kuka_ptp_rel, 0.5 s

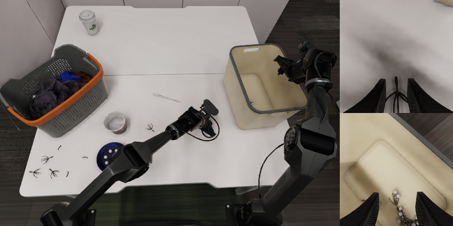R joints -21 119 -119 -2 65 21, 494 -501 256, 46 -18 -87, -64 -75 -18, 39. L joints -52 160 -141 -1 40 6, 404 -216 31, 37 -47 -80, -83 -56 -5, 24. Camera -2 -2 866, 48 -5 -88, -3 -100 3

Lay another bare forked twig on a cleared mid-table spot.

R: GRIP(40.1)
L: PTP_REL {A1 4.00, A2 -28.42, A3 45.52, A4 -0.04, A5 -11.21, A6 -2.87}
